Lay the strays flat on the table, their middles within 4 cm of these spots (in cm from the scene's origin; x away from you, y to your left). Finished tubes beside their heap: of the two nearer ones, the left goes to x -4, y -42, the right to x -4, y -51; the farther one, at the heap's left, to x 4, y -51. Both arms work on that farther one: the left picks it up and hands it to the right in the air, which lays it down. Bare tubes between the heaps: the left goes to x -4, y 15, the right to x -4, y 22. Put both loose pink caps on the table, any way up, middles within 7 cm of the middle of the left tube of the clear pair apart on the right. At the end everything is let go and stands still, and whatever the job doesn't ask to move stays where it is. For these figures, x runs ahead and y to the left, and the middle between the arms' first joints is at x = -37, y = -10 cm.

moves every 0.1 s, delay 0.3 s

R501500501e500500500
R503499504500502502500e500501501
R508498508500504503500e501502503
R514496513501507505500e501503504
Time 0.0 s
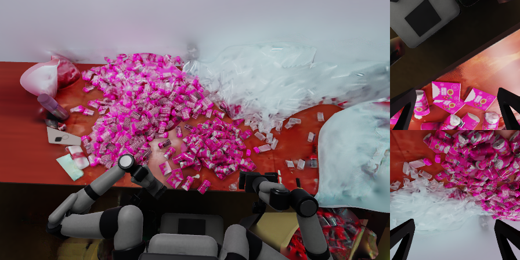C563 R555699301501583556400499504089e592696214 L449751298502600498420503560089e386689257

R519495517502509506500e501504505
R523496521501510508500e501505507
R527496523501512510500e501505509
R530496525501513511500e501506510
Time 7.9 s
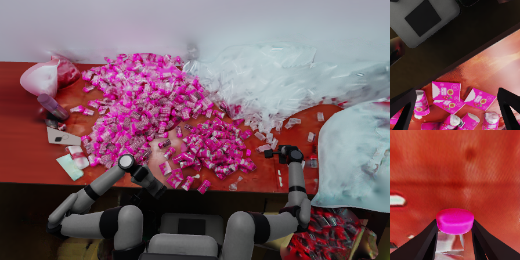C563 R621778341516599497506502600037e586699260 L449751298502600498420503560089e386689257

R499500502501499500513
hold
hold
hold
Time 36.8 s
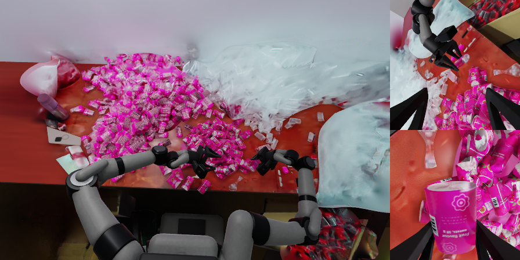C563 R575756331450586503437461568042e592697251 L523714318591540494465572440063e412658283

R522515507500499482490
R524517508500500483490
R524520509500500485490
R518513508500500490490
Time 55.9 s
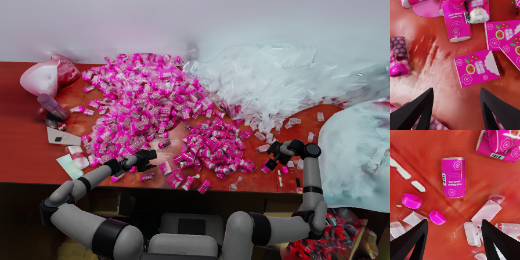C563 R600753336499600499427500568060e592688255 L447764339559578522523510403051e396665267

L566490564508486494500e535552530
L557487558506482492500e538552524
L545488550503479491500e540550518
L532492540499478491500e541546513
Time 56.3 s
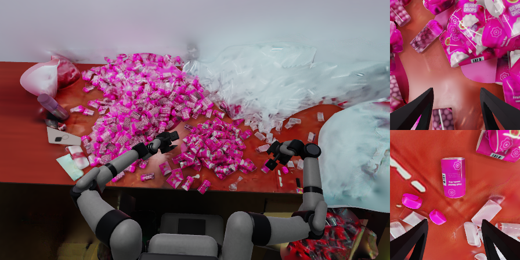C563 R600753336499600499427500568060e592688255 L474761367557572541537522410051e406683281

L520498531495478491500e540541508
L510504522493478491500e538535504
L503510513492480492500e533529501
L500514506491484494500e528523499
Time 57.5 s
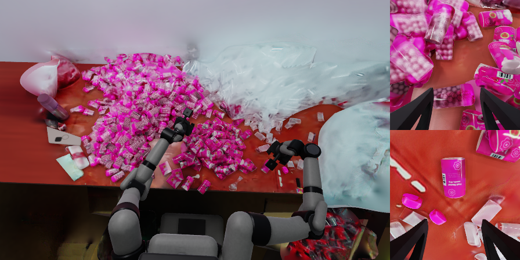C563 R600753336499600499427500568060e592688255 L491758391540568562584499446051e435713288

hold
hold
hold
hold
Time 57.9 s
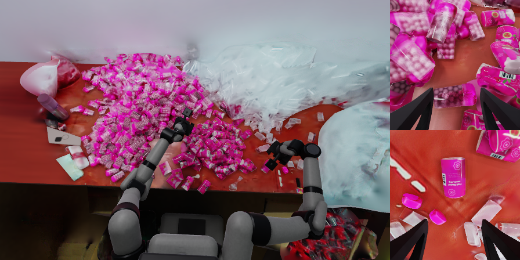C563 R600753336499600499427500568060e592688255 L491759392539568562585499447051e435713288

hold
L501505503500500500460
L502510506500500500460
L504512507500501500463
L506509507500501500484
L507506509
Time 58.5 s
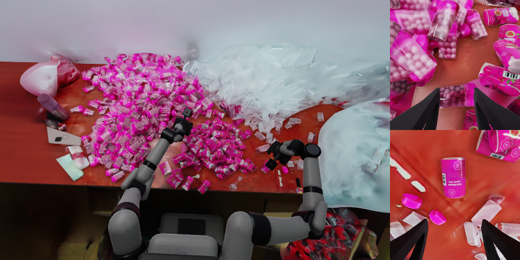C563 R600753336499600499427500568060e592688255 L490761392538569562585500448027e436713288

L507504508
L506506507
L505508507
L506509508
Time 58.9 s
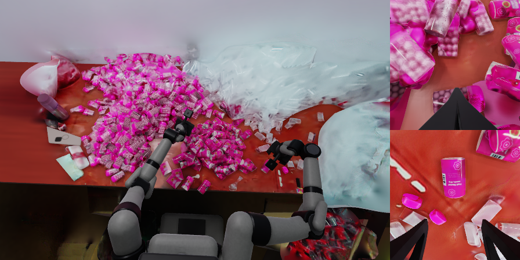C563 R600753336499600499427500568060e592688255 L491766394537570562586500448000e440712289

L507508508
L508507508
L507504507
L506506504
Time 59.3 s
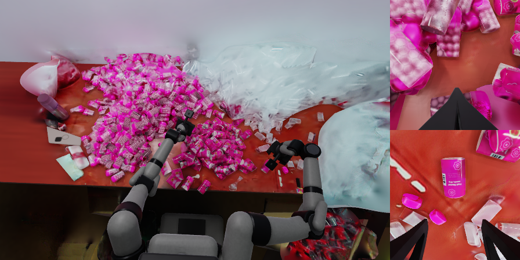C563 R600753336499600499427500568060e592688255 L492772397537570562586500448000e445710292

L504508503
L503505501
L503504500
L502505500
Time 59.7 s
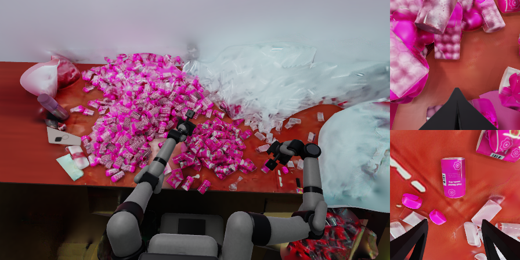C563 R600753336499600499427500568060e592688255 L493776399537569562586500448000e450708294

L496504501
L490504501
L490503501
L488502500
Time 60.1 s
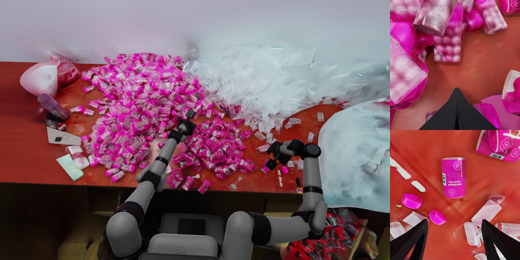C563 R600753336499600499427500568060e592688255 L494776400538568563585501448000e452706294

L485502500
L484502500
L487502498
L487503495
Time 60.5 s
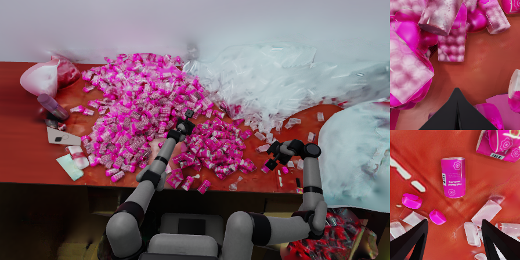C563 R600753336499600499427500568060e592688255 L491776401538568562585500448000e452706295

L485503493
L484503491498500501500
L484503490497500502500
L486503488496500502500
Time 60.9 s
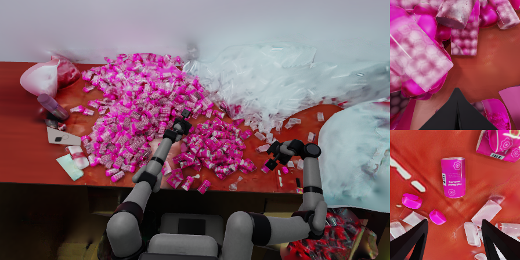C563 R600753336499600499427500568060e592688255 L487776401539568563585500447000e448707294

L487503487496500501500
L488503487497500501500
L489503487497500502500
L490503486496500502500
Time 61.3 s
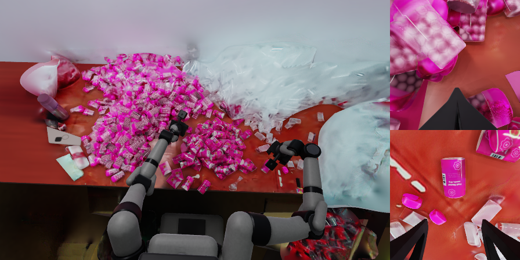C563 R600753336499600499427500568060e592688255 L482776398537570560585500447000e441710291

L491503486496501501500
L491503486497501501500
L494503490
L500501497
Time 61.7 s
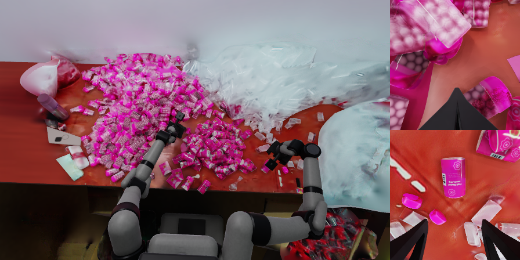C563 R600753336499600499427500568060e592688255 L478776394536573558585500448000e436711289

L504498503
L503492502
L503487500
L503483500
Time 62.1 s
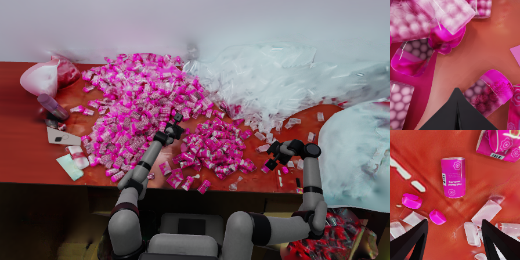C563 R600753336499600499427500568060e592688255 L475776392535575557585500448000e433712288

L502486500499508501530
L502492497498515502530
L501493497499519503522
L498494498499519503500
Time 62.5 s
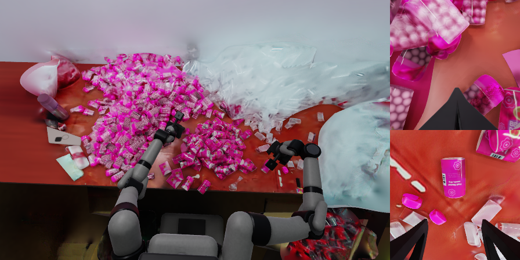C563 R600753336499600499427500568060e592688255 L477772392536575555584499446004e433710289

L497496497499518503531
L499497498499517503531
L500499497499517503518
L501499496498518502500
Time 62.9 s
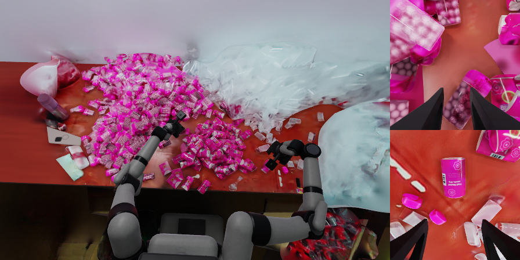C563 R600753336499600499427500568060e592688255 L479770390547577543568499427035e430704291

L505497496498519502500
L507497497499518502500
L508496497499518502500
L507497497499518501500
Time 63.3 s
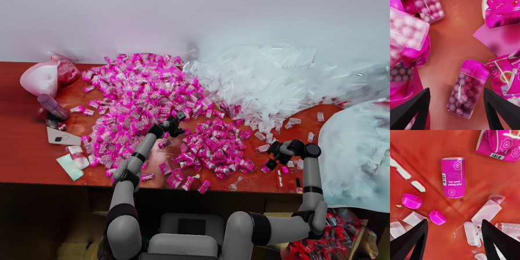C563 R600753336499600499427500568060e592688255 L477771389552580529548500413059e431698294

L504495499499510500500
L505496499500503500500
L504497499
L503497500
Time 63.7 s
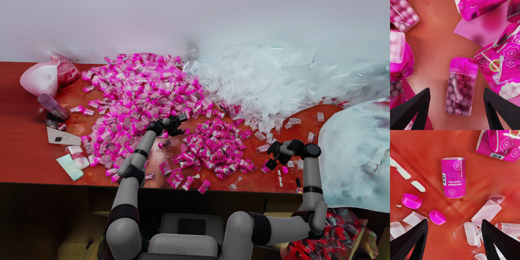C563 R600753336499600499427500568060e592688255 L478771388555582515527500404059e437695297

L501498501
hold
hold
L500504499500502500500
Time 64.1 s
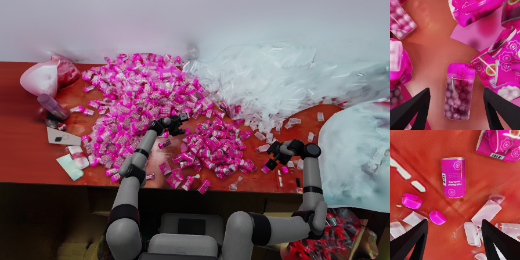C563 R600753336499600499427500568060e592688255 L480770387556582514525500403059e438694297

L500508498500504500500
L501514497
L505516496
L507519495
L505515496
L505512495
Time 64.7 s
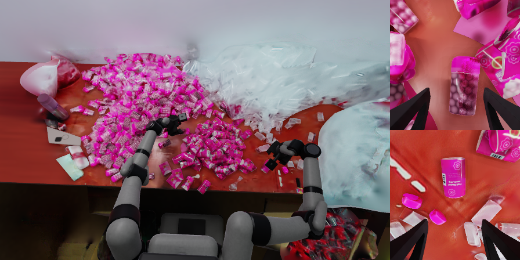C563 R600753336499600499427500568060e592688255 L478772388555582514523501403059e440695298

L506511496
L504507498499501499468
L506502499500501499468
L507499499500501499481
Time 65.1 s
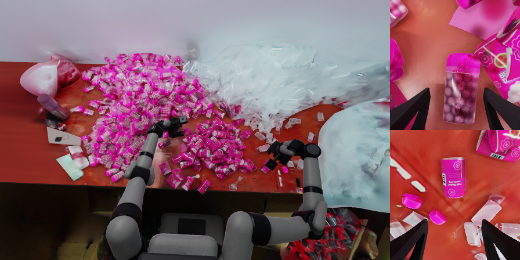C563 R600753336499600499427500568060e592688255 L478778387555582513523500403059e443699297

L504499500500501500492
L502500500500500500492
L502499500500500500492
L502493500
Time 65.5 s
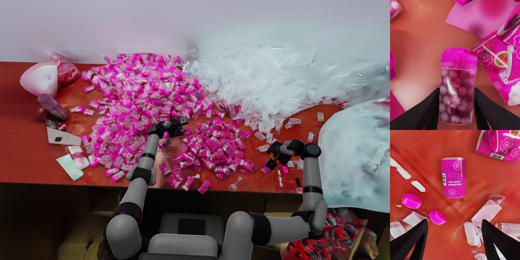C563 R600753336499600499427500568060e592688255 L479779386556582512522499403036e445701297

L500488500
L496484502
L491485502
L490486501
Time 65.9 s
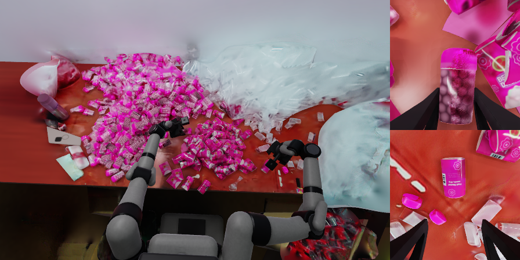C563 R600753336499600499427500568060e592688255 L481779386556582512522499402036e444700297

L491488502
L493486504
L497484503
L498484502
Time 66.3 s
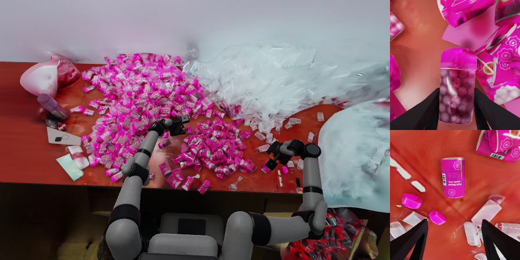C563 R600753336499600499427500568060e592688255 L481772386557582511521498402035e441693298

L496483502
L494484502
L495487502
L496487501
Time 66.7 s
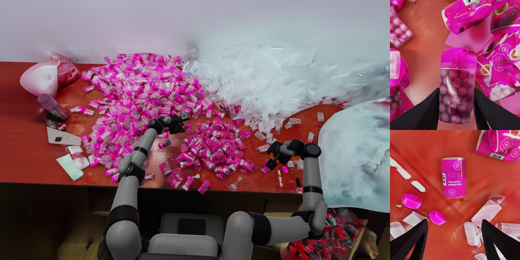C563 R600753336499600499427500568060e592688255 L481766386557582511521498402035e437690298

L497486500
L497484502
L496484502
L497484501
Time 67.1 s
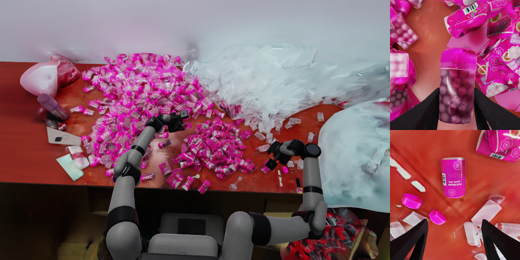C563 R600753336499600499427500568060e592688255 L481761386556582511522498402035e434688297

L498488500
L497494500
L497499499
L497501499
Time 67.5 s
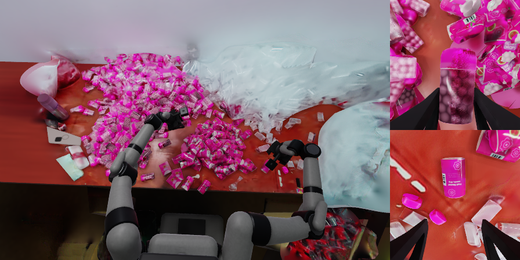C563 R600753336499600499427500568060e592688255 L481756387556582512522499402035e432686297

L498501499
hold
hold
hold
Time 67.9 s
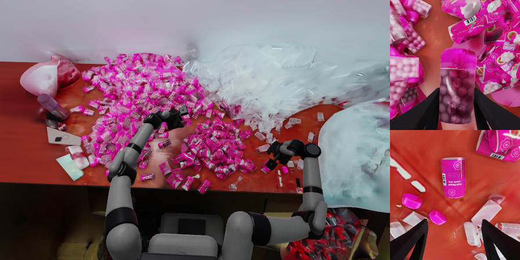C563 R600753336499600499427500568060e592688255 L480754387556582512522500402035e431685297

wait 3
L498499500501500500490e497499499
L490497500503501502490e491496497
L479494501506501504490e483492494
L468491499508500505490e475486490
L459491493508499506490e468481485
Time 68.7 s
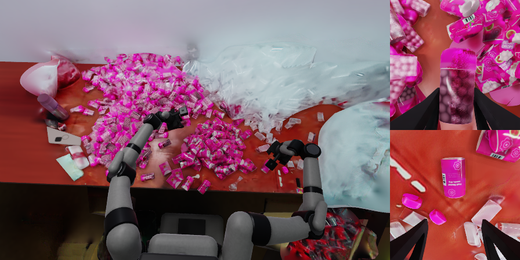C563 R600753336499600499427500568060e592688255 L480754386556582512522500402035e429684296

L452493485507498506490e464477479
L445496476506497506490e461473474
L440499466505495505490e460470467
L437501455503492503490e461467461
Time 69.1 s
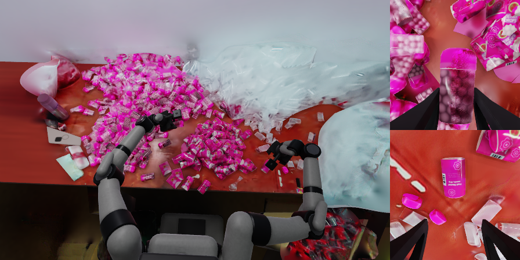C563 R600753336499600499427500568060e592688255 L468752383550584519521510403035e419679292

L435502445501488501490e464465455
L437501438499485499490e469465450
L442499434498481496490e474467447
L449497433499478495490e480469445
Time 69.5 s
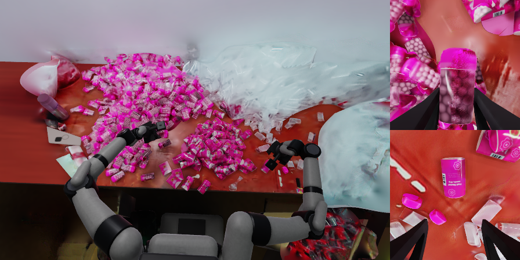C563 R600753336499600499427500568060e592688255 L446754367544586526528515405035e404667279

L457496434499477494490e486472445
L466495439499477494490e492476449
L475493448500478494490e496481454
L483492459500481494490e499485461
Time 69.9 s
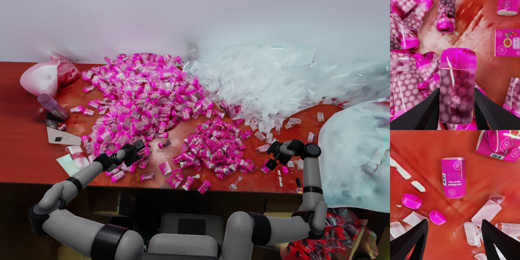C563 R600753336499600499427500568060e592688255 L424756339541585534553508416035e393655259

L489493471501485496490e501490471
L493495485501491498490e501494483
L498496497501496499490e500498494
L500497503
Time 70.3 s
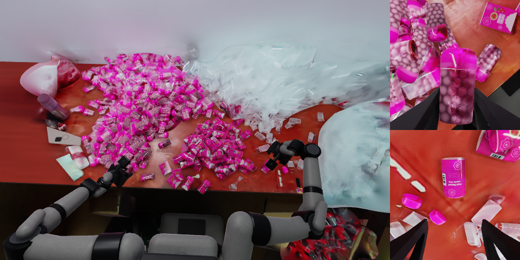C563 R600753336499600499427500568060e592688255 L414755317537583542575500434035e391647242

L500498502
L499499502
L499499502
L500499503
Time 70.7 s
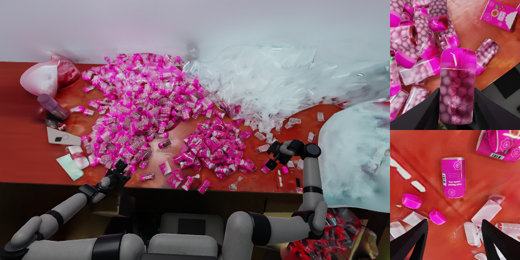C563 R600753336499600499427500568060e592688255 L413755314535583544579499439035e391646238

L500499502
L500499502
L500499502
L500499502
hold
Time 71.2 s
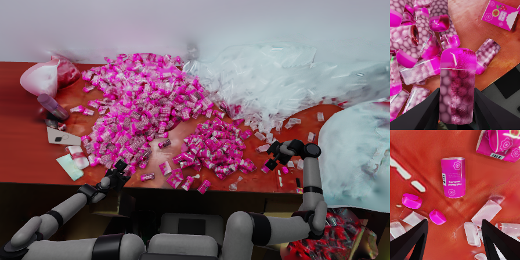C563 R600753336499600499427500568060e592688255 L413755314535583544579499439035e391646238

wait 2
L500506500
L500512500
L499517499
L500518499
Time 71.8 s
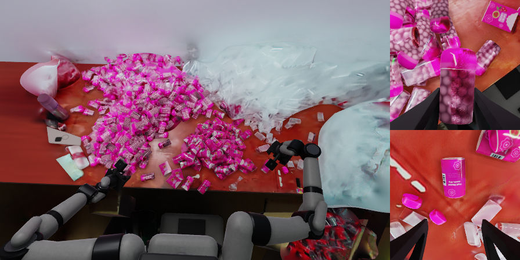C563 R600753336499600499427500568060e592688255 L413754315535582545579500439035e391646238

L500517499
L500516499
L499516499
L500513500
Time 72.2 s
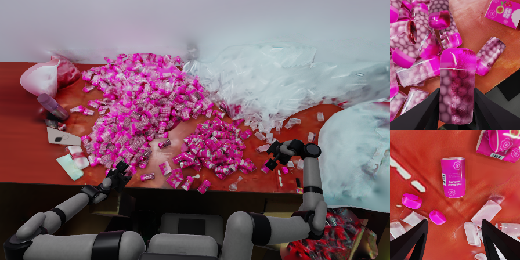C563 R600753336499600499427500568060e592688255 L413760315535582545579500439035e390649242

L500513500
L500514500
L499516500
L500517499
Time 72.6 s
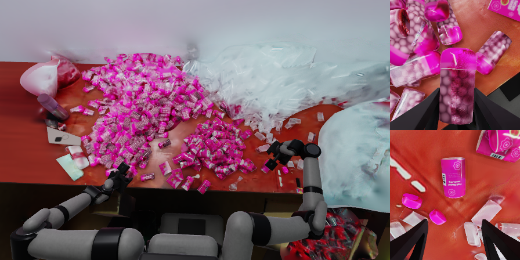C563 R600753336499600499427500568060e592688255 L413765315535582545580500439035e390652246

L500517499
L501517499
L500517499
L500513499
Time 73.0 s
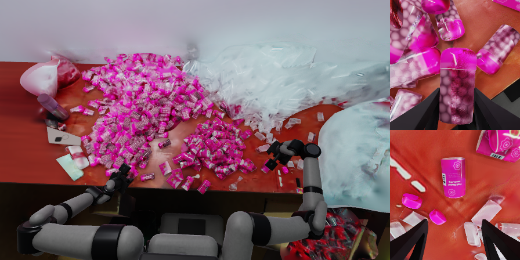C563 R600753336499600499427500568060e592688255 L413771315535582545580500439035e390656249

L500510499
L500509500
L500506501500501500518
L500504499500501500518
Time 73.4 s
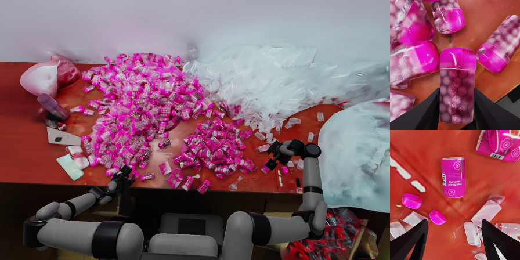C563 R600753336499600499427500568060e592688255 L413776315535582545580499439035e390659252

L499502500500501500514
L500502499
hold
L500502499
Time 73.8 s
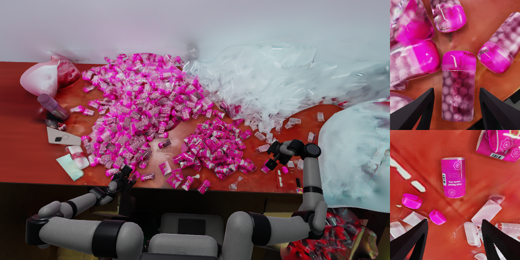C563 R600753336499600499427500568060e592688255 L413777315535582546580500439050e390661253

hold
L500495499
L501488499
L501484499
L498483499
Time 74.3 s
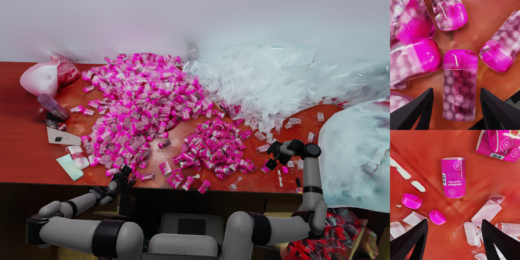C563 R600753336499600499427500568060e592688255 L412778315535582546580500440051e390661253

L498491496
L500491495
L500488495
L499485496
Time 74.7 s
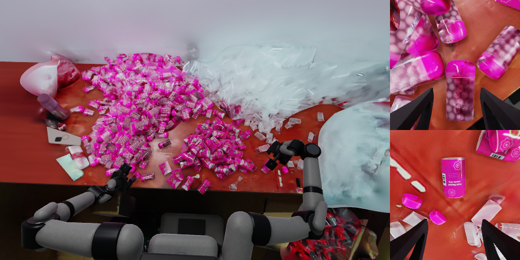C563 R600753336499600499427500568060e592688255 L413772317536581546579500439051e390657251

L498485497
L500485495
L500486496
L499492497
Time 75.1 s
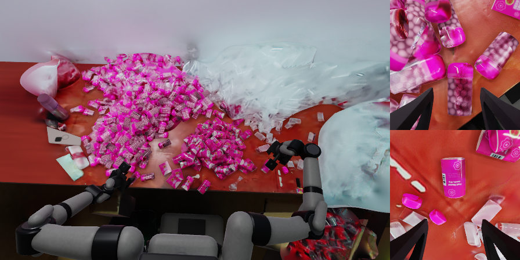C563 R600753336499600499427500568060e592688255 L413767317536581546579500439051e390654248

L499498496
L500501495
L500501495
L501501495
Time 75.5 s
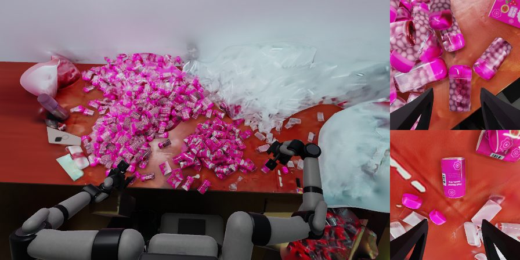C563 R600753336499600499427500568060e592688255 L413763317536581546579500439051e390651245

L501501495
L500501497
hold
hold
hold
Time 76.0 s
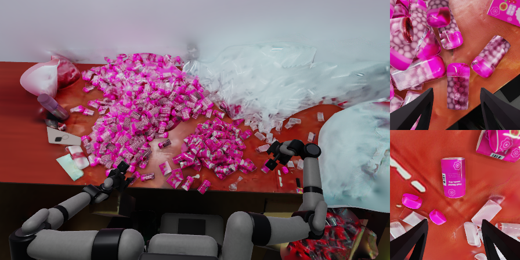C563 R600753336499600499427500568060e592688255 L413763316536582546579500439051e390651245

R498500501e500500501
R489501504e499498502
R476501508500499500500e498497504
R463500512501497500500e497495506
R454497516502497501500e496492508
R444497515502497501500e495491510
R437498511502497500500e494490510
